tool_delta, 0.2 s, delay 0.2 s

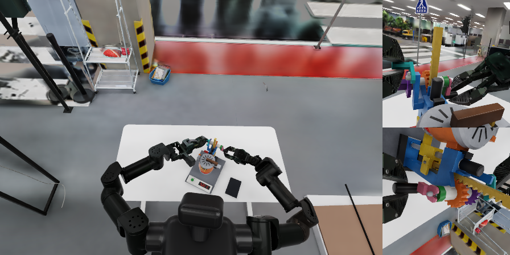R 252 1234 652, -57 58 58, 42 -41 81, 18. L 116 1139 681, 82 27 51, -14 95 -29, 12. Camera 1399, 2 83 56, 100 -2 0

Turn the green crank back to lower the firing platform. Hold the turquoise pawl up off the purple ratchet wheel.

R499515501501500501482 L500500500500500500488
